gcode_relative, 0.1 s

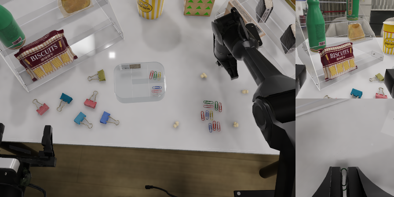R 454 -204 32, 12 -18 -98, -95 -29 -7, 4. L 180 289 178, 100 -1 -3, -1 -100 -6, 90. Camera 7 6 850, 36 1 -93, 4 -100 0

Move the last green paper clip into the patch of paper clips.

T1 G91 G1 X-2.8 Y-1.3 Z1.6 A-0.1 B-0.1 C1.3 S0.9
